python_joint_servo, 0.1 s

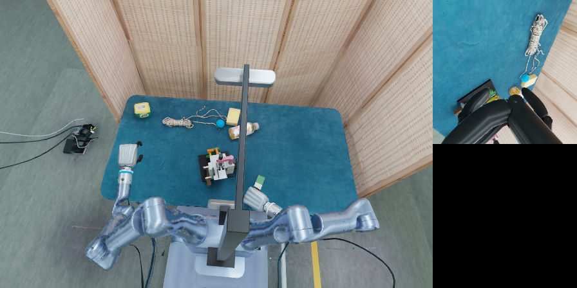R joints 14 -72 -5 -126 -94 46 -91, 188 -135 125, 0 2 -100, 36 93 1, 8, tips -27 101 103, -49 109 129, -53 87 95, -55 85 65, -70 83 53. L joints 26 -94 -60 -90 -54 -46 181, 352 422 218, 54 -47 -70, 81 8 57, 42, tips 23 96 121, 45 126 140, 38 76 82, 48 74 63, 62 70 51. Camera -155 32 1297, 47 2 -88, 8 -100 2
right.servo_j([0.246, -1.261, -0.091, -2.203, -1.646, 0.796, -1.588])
right.gripper.move(0.008)
right.move_thumb(-0.027, 0.101, 0.103)
right.move_index(-0.049, 0.109, 0.129)
right.move_middle(-0.053, 0.087, 0.095)
right.move_ring(-0.055, 0.085, 0.065)
right.move_little(-0.070, 0.083, 0.053)
left.servo_j([0.451, -1.643, -1.043, -1.574, -0.939, -0.804, 3.155])
left.gripper.move(0.042)
left.move_thumb(0.023, 0.096, 0.121)
left.move_index(0.045, 0.126, 0.140)
left.move_middle(0.038, 0.076, 0.082)
left.move_ring(0.048, 0.074, 0.063)
left.move_little(0.062, 0.070, 0.051)

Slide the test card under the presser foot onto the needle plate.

right.servo_j([0.420, -1.252, -0.100, -2.234, -1.697, 0.664, -1.559])
right.gripper.move(0.000)
left.gripper.move(0.044)
left.move_thumb(0.023, 0.097, 0.120)
